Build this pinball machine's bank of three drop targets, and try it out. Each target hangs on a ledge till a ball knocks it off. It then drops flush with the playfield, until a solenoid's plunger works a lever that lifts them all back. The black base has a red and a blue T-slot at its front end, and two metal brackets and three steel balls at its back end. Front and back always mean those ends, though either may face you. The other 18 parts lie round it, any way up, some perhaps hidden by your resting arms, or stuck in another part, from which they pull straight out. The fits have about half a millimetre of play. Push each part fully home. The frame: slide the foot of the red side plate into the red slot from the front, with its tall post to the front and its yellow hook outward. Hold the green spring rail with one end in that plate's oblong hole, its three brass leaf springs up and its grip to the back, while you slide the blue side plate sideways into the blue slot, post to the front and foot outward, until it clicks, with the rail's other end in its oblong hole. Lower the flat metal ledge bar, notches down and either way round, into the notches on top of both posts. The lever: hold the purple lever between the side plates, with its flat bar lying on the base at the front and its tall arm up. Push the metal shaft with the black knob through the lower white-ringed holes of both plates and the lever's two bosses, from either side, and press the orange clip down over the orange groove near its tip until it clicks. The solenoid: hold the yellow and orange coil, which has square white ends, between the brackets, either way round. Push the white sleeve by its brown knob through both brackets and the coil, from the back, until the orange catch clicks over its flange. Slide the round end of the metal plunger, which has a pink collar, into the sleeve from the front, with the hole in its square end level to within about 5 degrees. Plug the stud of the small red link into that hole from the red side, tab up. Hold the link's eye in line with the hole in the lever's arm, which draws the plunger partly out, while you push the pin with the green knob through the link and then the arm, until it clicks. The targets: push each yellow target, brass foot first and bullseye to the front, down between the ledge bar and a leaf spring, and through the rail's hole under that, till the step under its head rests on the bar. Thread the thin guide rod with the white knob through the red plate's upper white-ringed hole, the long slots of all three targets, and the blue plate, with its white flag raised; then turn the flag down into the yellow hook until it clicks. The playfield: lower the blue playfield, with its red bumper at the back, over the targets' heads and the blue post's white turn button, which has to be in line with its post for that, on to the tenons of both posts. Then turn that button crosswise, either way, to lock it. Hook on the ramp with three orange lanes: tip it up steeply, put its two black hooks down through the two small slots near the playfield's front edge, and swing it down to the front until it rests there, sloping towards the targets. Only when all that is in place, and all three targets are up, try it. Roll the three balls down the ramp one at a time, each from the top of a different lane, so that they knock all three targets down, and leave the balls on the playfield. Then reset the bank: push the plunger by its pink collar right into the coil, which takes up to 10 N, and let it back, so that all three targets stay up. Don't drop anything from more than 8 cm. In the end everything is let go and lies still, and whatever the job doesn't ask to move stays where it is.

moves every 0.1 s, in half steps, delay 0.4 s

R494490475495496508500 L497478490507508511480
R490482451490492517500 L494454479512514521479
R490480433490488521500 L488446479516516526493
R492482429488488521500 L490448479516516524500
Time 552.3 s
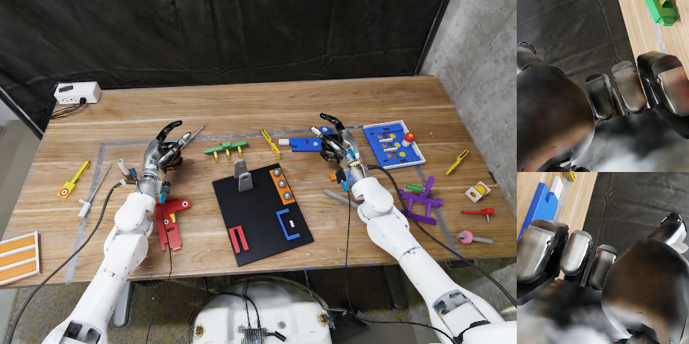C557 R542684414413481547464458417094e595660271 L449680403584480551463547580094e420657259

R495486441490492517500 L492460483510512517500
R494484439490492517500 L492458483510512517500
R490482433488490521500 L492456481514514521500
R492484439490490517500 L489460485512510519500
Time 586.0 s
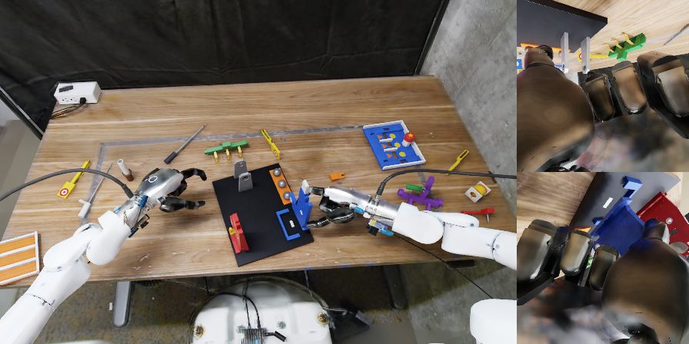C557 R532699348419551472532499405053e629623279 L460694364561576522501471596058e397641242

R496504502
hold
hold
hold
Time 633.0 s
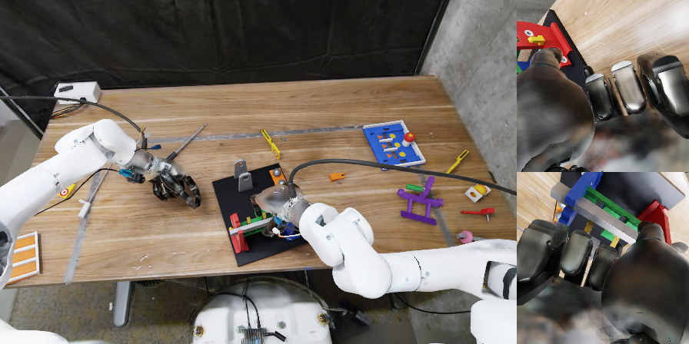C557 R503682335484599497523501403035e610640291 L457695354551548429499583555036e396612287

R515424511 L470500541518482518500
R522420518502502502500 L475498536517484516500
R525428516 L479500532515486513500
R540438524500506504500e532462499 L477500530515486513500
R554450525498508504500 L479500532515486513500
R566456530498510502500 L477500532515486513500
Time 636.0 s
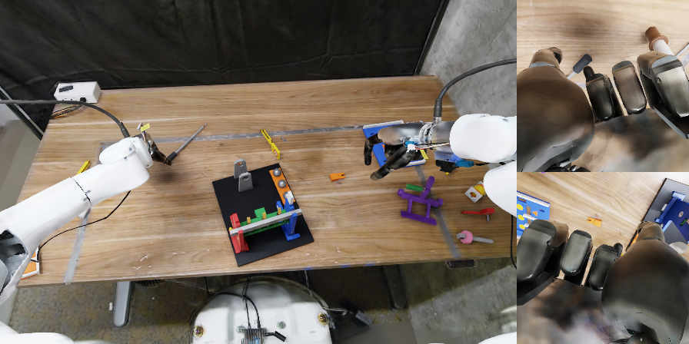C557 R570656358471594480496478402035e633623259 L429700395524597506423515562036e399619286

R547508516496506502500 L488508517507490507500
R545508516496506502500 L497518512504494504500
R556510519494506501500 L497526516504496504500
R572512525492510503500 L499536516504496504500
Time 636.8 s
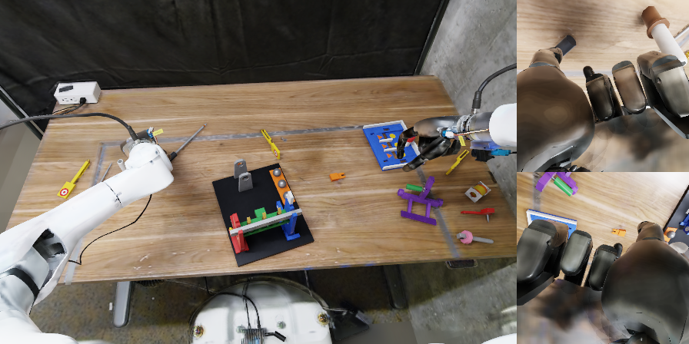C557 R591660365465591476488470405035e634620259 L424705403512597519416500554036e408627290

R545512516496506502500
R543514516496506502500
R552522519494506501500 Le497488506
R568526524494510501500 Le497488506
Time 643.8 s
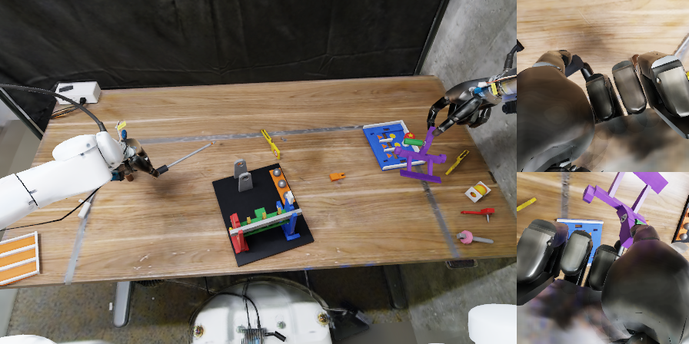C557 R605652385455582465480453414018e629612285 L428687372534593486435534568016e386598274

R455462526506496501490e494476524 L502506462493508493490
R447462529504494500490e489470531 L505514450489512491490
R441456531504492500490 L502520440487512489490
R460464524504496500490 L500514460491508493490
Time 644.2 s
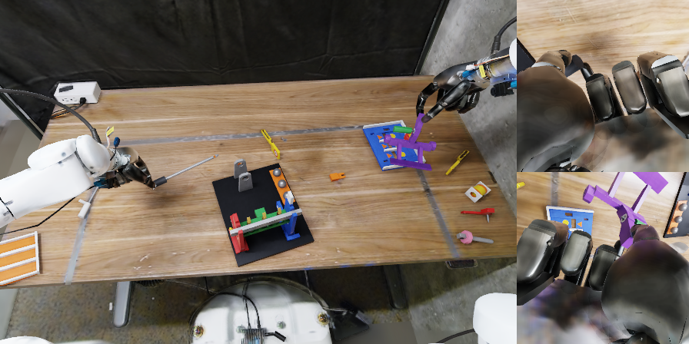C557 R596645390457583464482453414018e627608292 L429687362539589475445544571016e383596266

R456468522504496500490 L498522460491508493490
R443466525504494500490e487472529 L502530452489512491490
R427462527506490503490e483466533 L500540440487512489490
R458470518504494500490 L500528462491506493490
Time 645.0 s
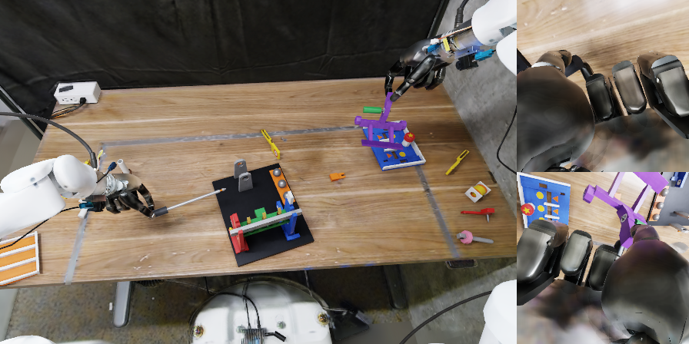C557 R577636398459583462489455412018e621601303 L431695343544578456462560570016e381597258

R453478508506494501490 L498526474492504495490
R443476509506494501490 L500528476492506495490
R423478505506490501490 L503534470493506493490
R447482505504492500490e489478513 L502524480494504495490
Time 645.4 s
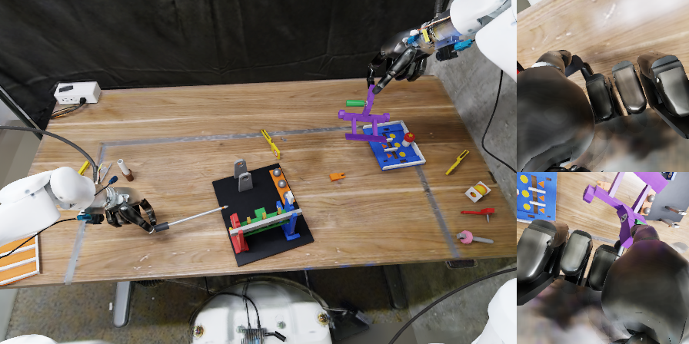C557 R565634399461584461494456411018e618599307 L431701336545574449469566569016e381598258

R448486501506492501490e495476510 L501522488
R444484497508492499490 L502524496
R428486491508490501490 L503528494
R448488495504492500490 L503520494
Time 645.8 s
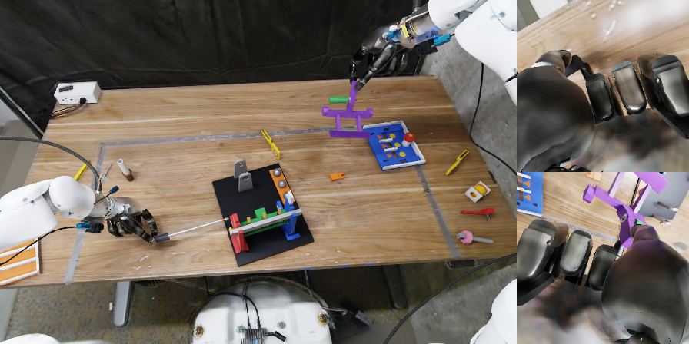C557 R554632400462584461499457409018e616597310 L431706332545570445474570567016e381600258

R449494491504492500490 L502508496
R439496486508492501490e495488506
R426498479508490501490e493490507
R455496486504492500490
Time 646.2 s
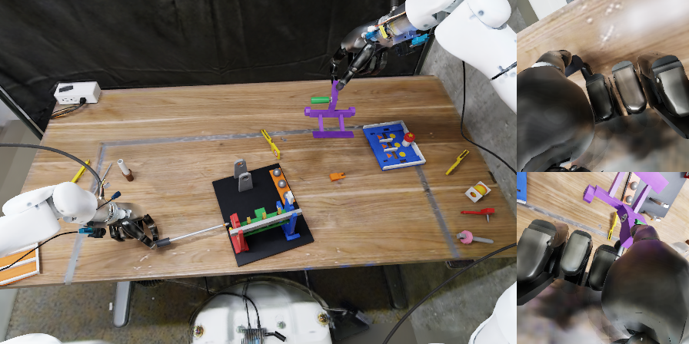C557 R543631399465585462503460408018e614596312 L431710331545570444474570566016e382601259

R457498486506492501490
R444504477508492501490
R431512467508490501490
R454508480504492500490
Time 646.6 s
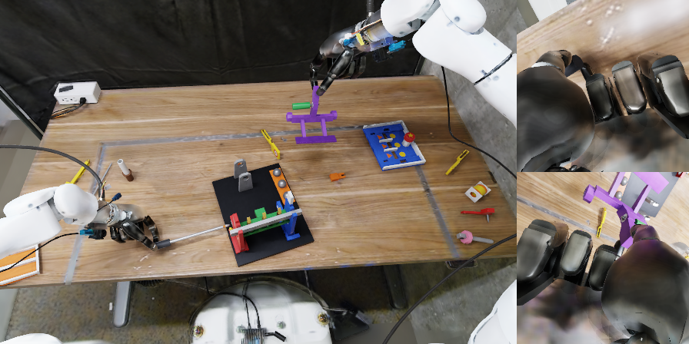C557 R532632395467587463509463407018e612596314 L431710331545570444474570566016e382601259

R458510478504492500490
R450514471508492501490e498504502
R439522460508490501490e496510502
R462516472504492500490
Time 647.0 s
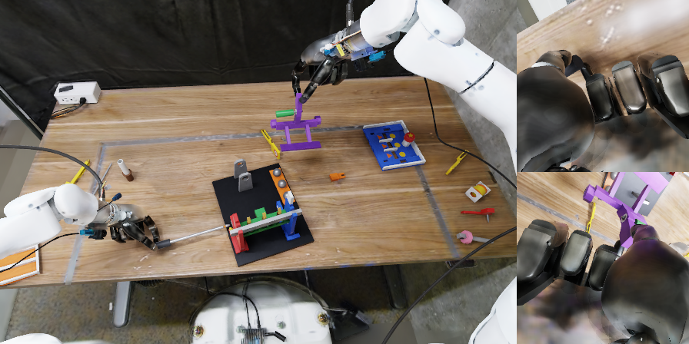C557 R522635390468588463514466407018e611597314 L431710331545570444474570566016e382601259

R466518477504494500490
R458526472506494501490
R448536457506490501490
R465524471504492500490
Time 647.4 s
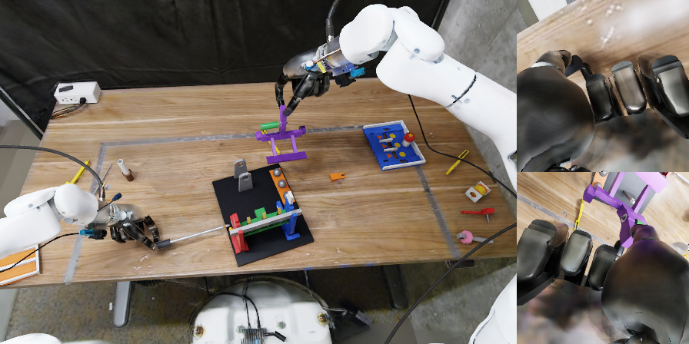C557 R513640384470589465519470407018e610600315 L431710331545570444474570566016e382601259

R470528475504494500490
R468536475508496501490
R459550462506492501490
R472532473502494500490 Le499490506
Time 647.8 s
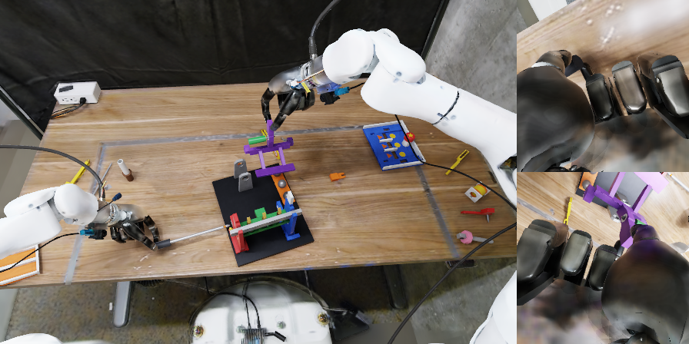C557 R506646378472590466523472407018e609603315 L431710331545570444474570566016e382601259

R480536480502496500490 Le499490506
R479548486506496503490
R476566476
R486544481
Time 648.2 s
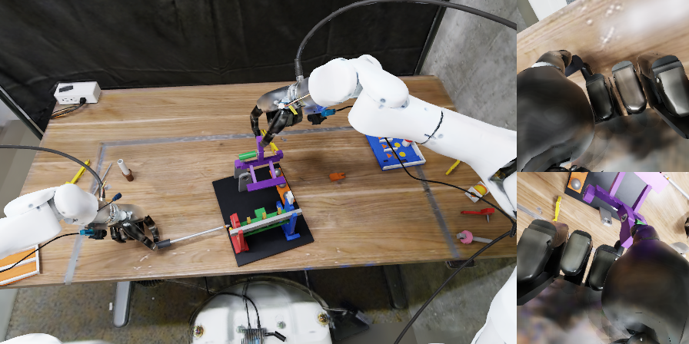C557 R500654373473591467526474407018e608608314 L432710331545570444474570567016e382601259

R489542487502498500490
R488552495
R487566487500496500490
R491544489
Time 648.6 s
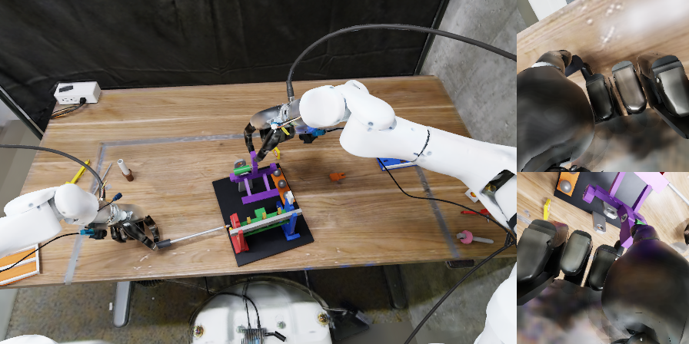C557 R497665369473591468528476407018e607613313 L432710331545570444474570567016e382600259

R494532495
R494530499
R494534495
R494526495502498500490
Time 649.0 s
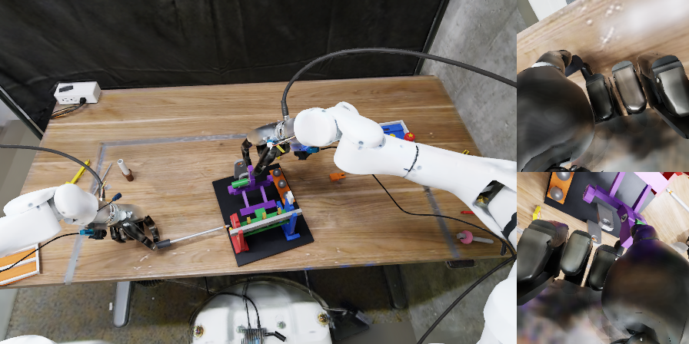C557 R495676367474591468529476407018e606618311 L431710331545570444474570567016e382600260

R496512500
R496508502
R498508504
R498510502
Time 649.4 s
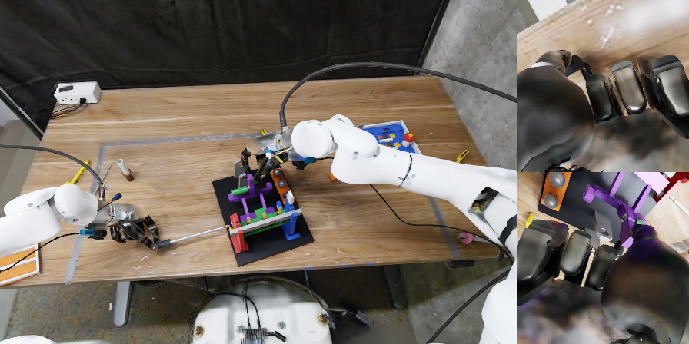C557 R495682366474591469530477407018e606621310 L432710331545570444474570567016e382600260

R498508502
R498508502 Le501490506
R498508502 Le501490508
R498504504
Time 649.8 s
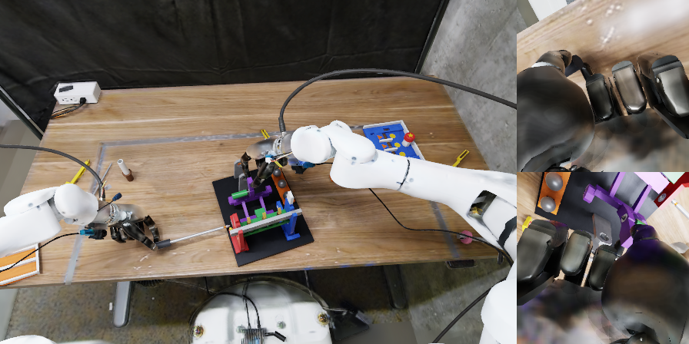C557 R495686366474591469530477407018e606622309 L432710331545570444474570567016e382599260

R498498504
R497492506
R495492506
R495492506
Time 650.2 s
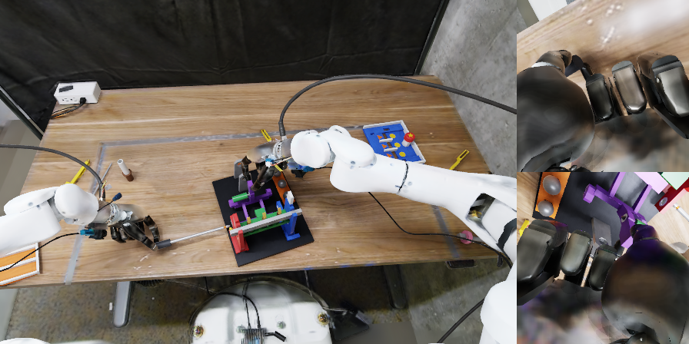C557 R495688365474591468530477408018e606623309 L432710331545570444474570567016e382599260

R495492506
R498492504
R498494504
R500496504
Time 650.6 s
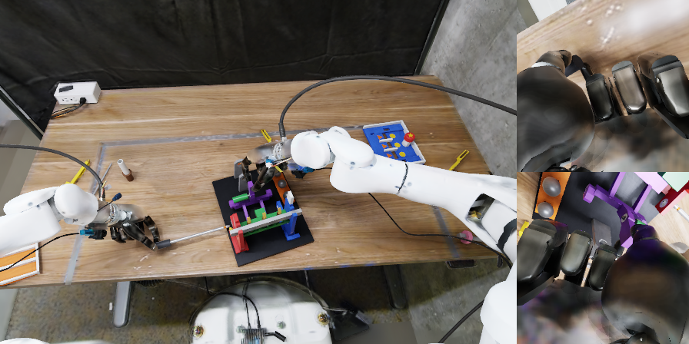C557 R495688365474591469530477407018e606623309 L431710331545570444474570566016e382599260

R500496504
hold
hold
hold
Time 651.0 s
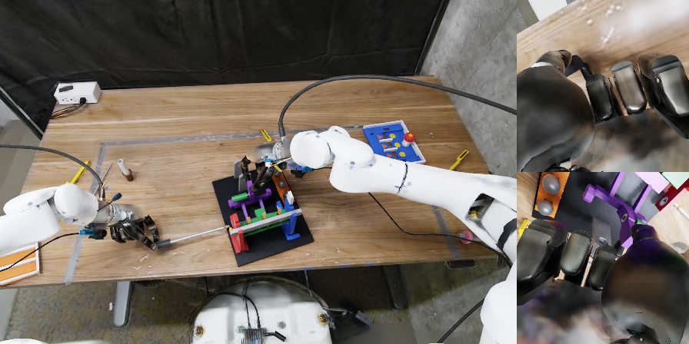C557 R494687365474591469530478407018e606623309 L431710331545570444474570567016e382599260

hold
R505504488502500500490
R508508481
R512512477502500500490
R511510487
R509510487
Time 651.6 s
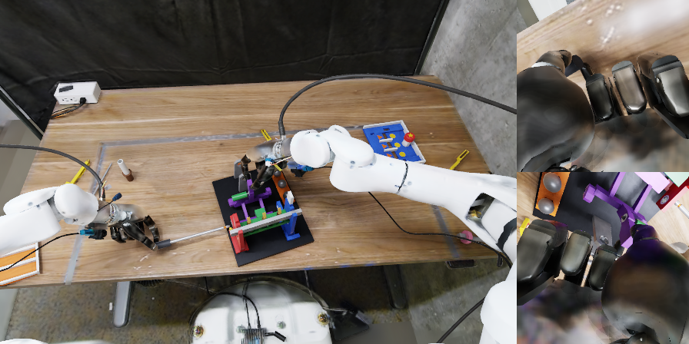C557 R494687365473592470531479407018e607623308 L432710331545570444474570567016e382599260

R507510487
R507512485
R510512483
R510514481
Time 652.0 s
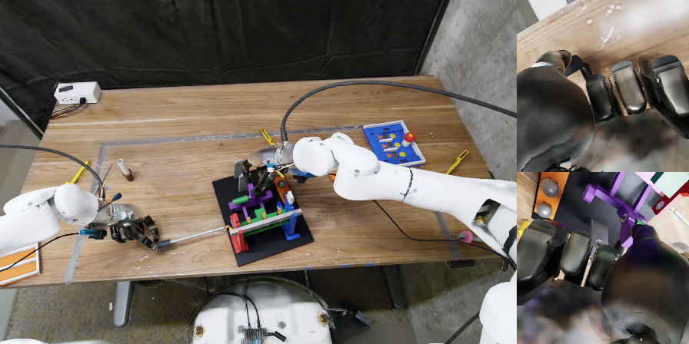C557 R496688362473592472531480407018e609623307 L432710331545570444474570567016e382599260

R509514485
R507512489
R505512490
R505510492
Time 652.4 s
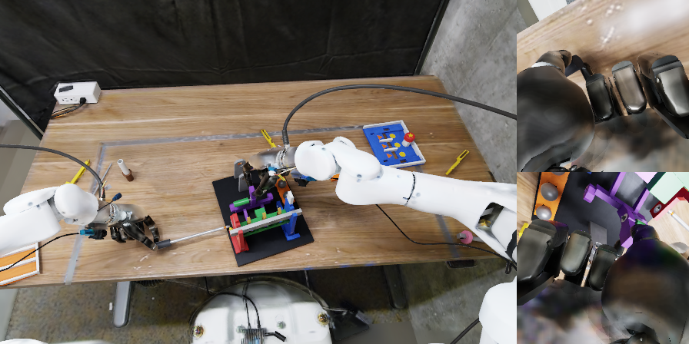C557 R496688361473592472531481407018e610624306 L432710331545570444474570567016e382599260

R505510492
R505510492
R503508492
R501506494
R501504494
R500504496
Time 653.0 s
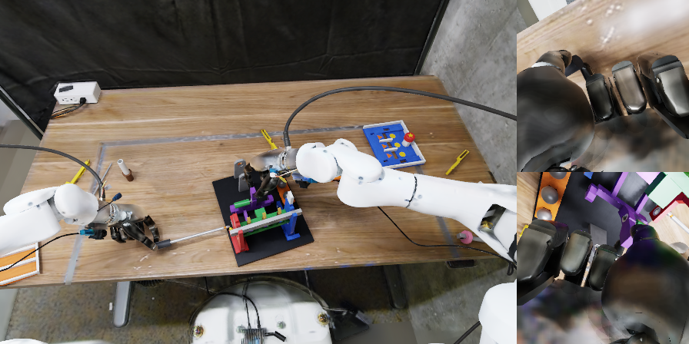C557 R497689360473592472530481407018e610624305 L432710331545570444474570567016e382599260

R500504496
R500504496
R500504496
R500504496505498492490
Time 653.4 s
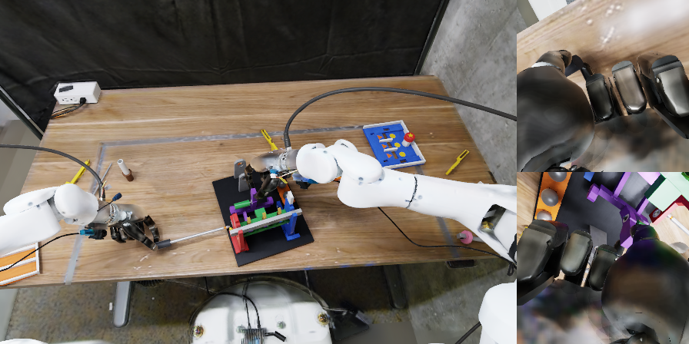C557 R497689360473592472530480407018e610624305 L432710331545570444474570567016e382599260

R500504496509496487490
R495502493505496490490
R497502494
R496502496
R496502496
R496502496
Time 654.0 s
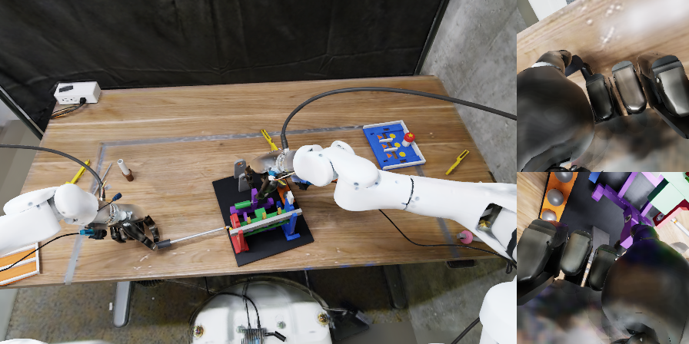C557 R498689360479595476530483406017e609623306 L432710331545570444474570567016e382599260

R498502496
R498502496
R498502496
R496502496504498496490
R496502496509496491490
R496502496509496489490
R497502494509498489490
R496502496505498492490
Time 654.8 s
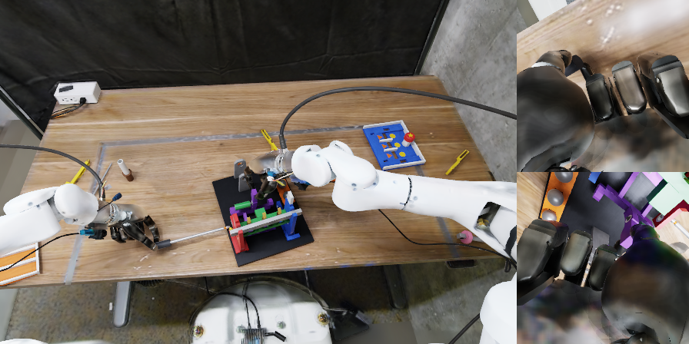C557 R497689360480595477531483406017e608623307 L432710331545570444474570567016e382599260

R496502496
R496502496
R496502496
R496502496
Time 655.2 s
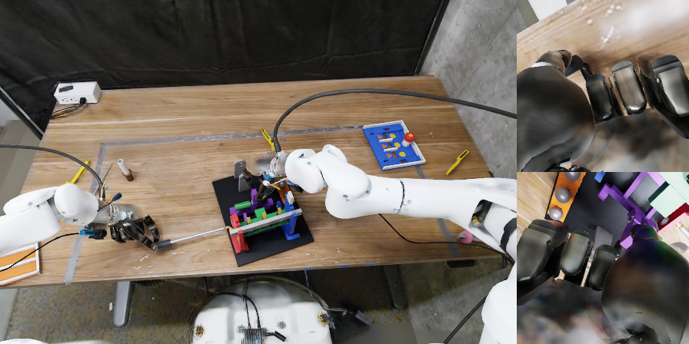C557 R497689360487598482531487406017e606622309 L432710331545570444474570567016e382599260

R496502496
R496502496
R496502496
R500496500
R502490502
R507490507
R511490513
R509490515
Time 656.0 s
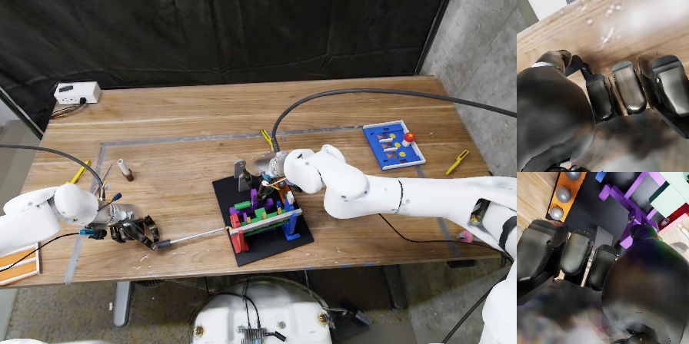C557 R497690359488598482531487406017e606622310 L432710331545570444474570567016e382599260

R501490512506502497490
R495492508511500493490
R488494503513498491490
R486494503513498491490
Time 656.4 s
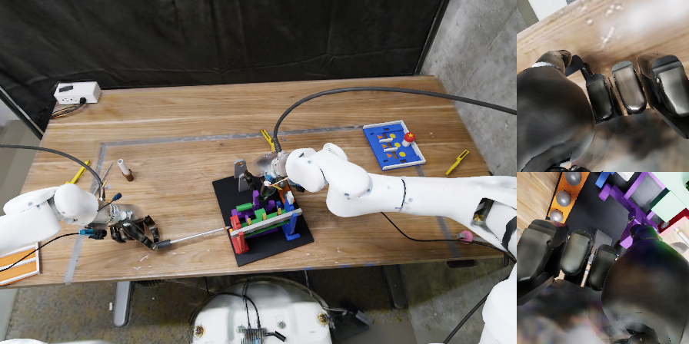C557 R499690359488597480532485406017e606621310 L432710331545570444474570567016e382599260

R488494501511498493490
R492494503506498499490
R495492508
R497492508
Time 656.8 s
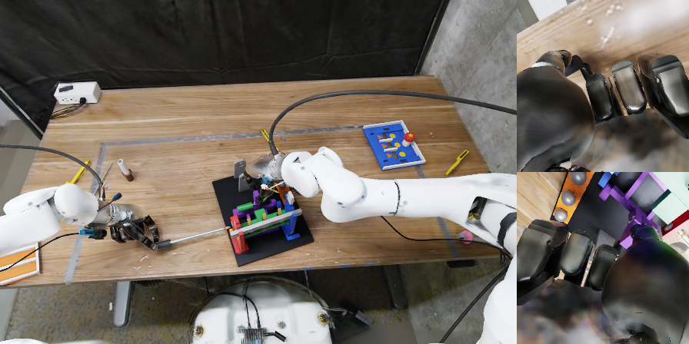C557 R498690359495599487531489406017e604621311 L432710331545570444474570567016e382599260

R497492508
R497492508
R497492508
R497494508
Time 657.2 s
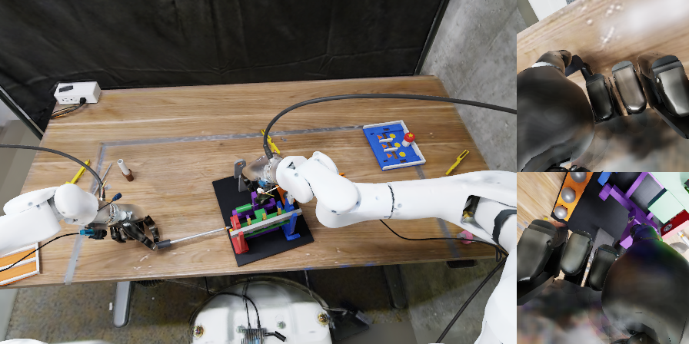C557 R497690358496599488532490406017e602621312 L432710331545570444474570567016e382599260

R497494506
R498496504
R498496502
hold
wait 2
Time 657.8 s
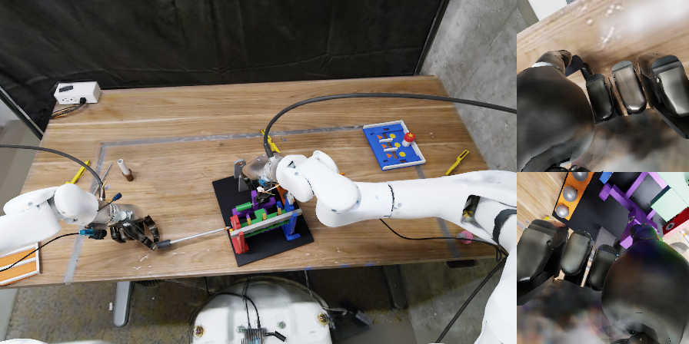C557 R497690359496599489532491406017e602621313 L432710331545570444474570567016e382599260

hold
R500500496
R503502492
R503502492
R507506493
R507506493502502498490
R507506493
R503506492
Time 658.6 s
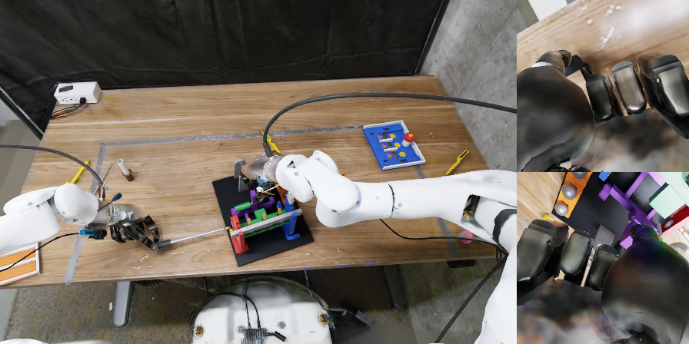C557 R497689358495599490532492406017e603621312 L432710331545570444474570567016e382599260

R500504496
R500504498
R500504498
R502504498
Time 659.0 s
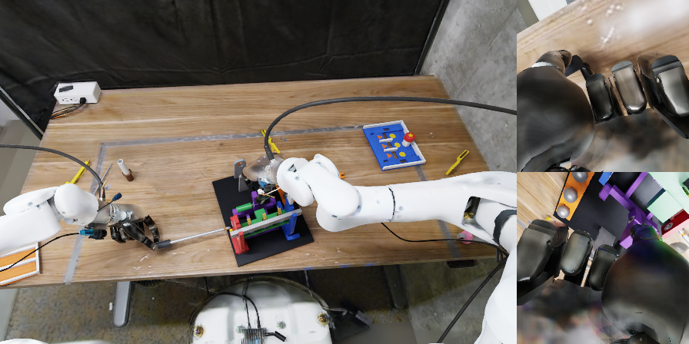C557 R498689358496599491531492405017e603621312 L432710331545570444474570567016e382599260

R502502498
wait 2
R503502494500498500490
R503502488
R505502486500496500490
R507502487
R505502490
R505502490500498500490
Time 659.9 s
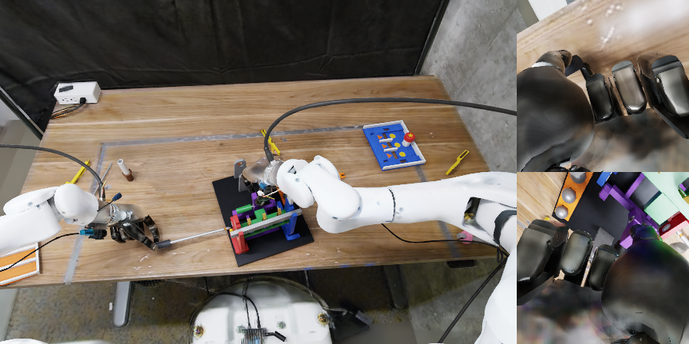C557 R498690356496599491532492406017e603621312 L432710331545570444474570567016e382599260

R505500488
R505502488
R505502490
R505502492
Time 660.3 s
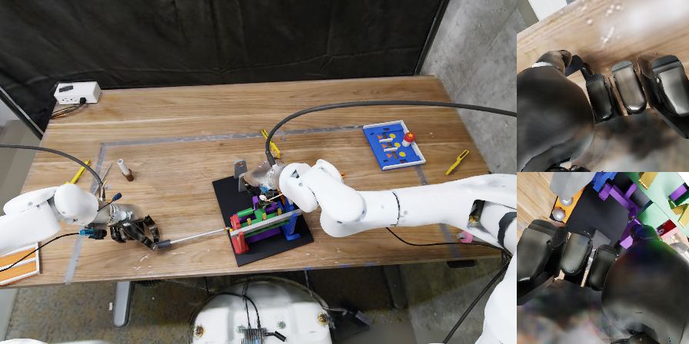C557 R499690354496599491534492406017e605621311 L432710331545570444474570567016e382599260

R503502492
R503502494
R502502496
R502502498
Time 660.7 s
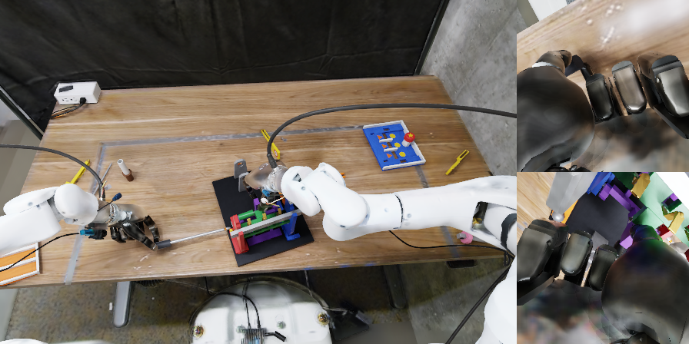C557 R499690352496599491534493406017e605621310 L432710331545570444474570567016e382599260

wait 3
R500502498 L502500496500494500490
R500502496 L505500492502490498490
L505502488500488498490
L503504484498488498490
L503502488500494498490
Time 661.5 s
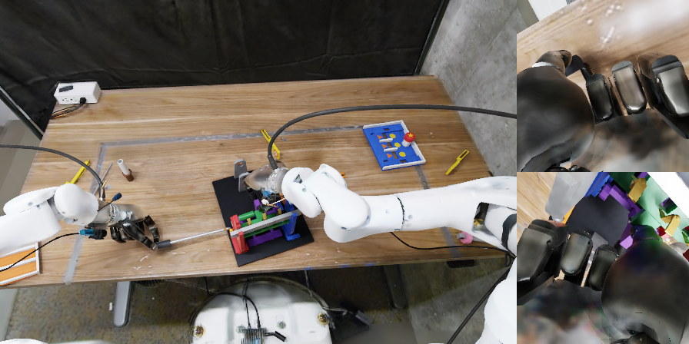C557 R499690352496599491534493406017e606621310 L432710331546570445473570566016e382598260

L501502492
L500502496
hold
hold
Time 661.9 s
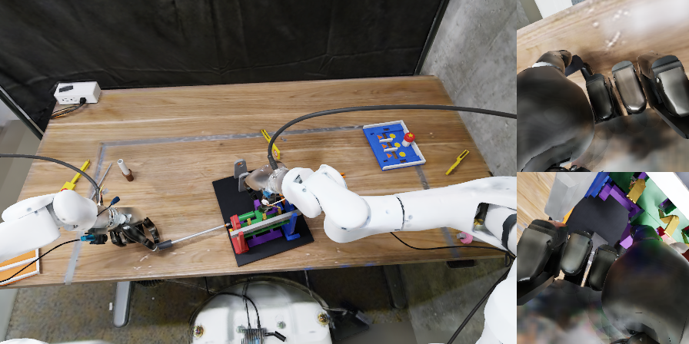C557 R499690352496599491534493406017e606621310 L433710329551569449470570565016e381598257

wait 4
L506500503
L512500503500498498490
L516500503
L514500505
L516500505
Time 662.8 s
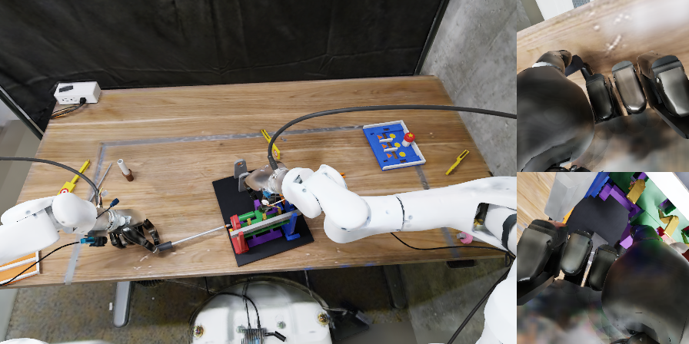C557 R499690352496599491534493406017e606621310 L433710329551569449470570565016e381598257

L514500505
L514498505
L513498507
L515498507
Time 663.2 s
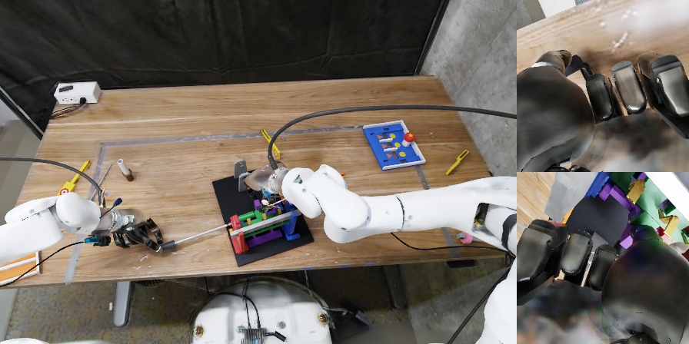C557 R499690352496599491534493406017e606621310 L436710330552569450470570565016e381599258

L515498509
L515498509
L515498509
L515498507
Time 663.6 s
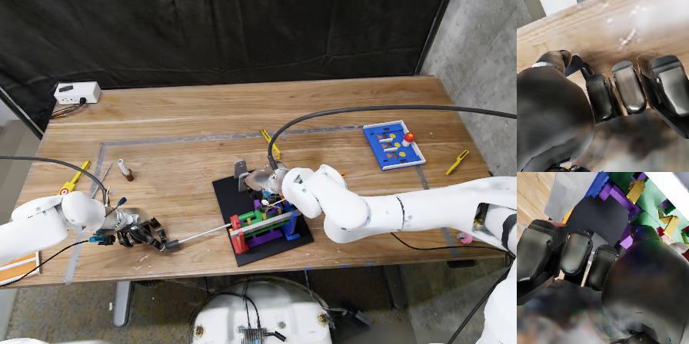C557 R499690352496599491534493406017e606621310 L438711330552569450470570564016e382599259

L515498507
L517498508e504490518
L517498510e504488520
L513498507
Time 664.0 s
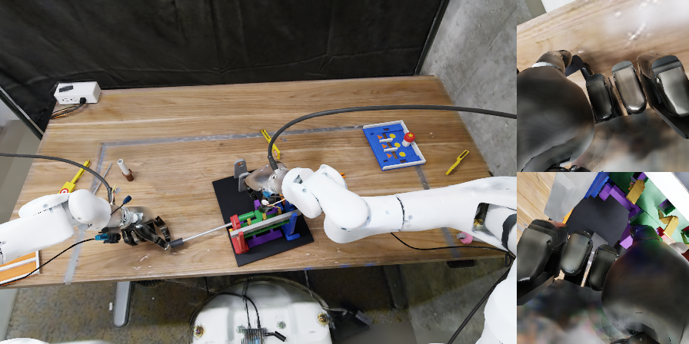C557 R499690352496599491534493406017e606621310 L441711331552569450470570564016e382599262

L513498507
L513498507
L515498507
L515498507
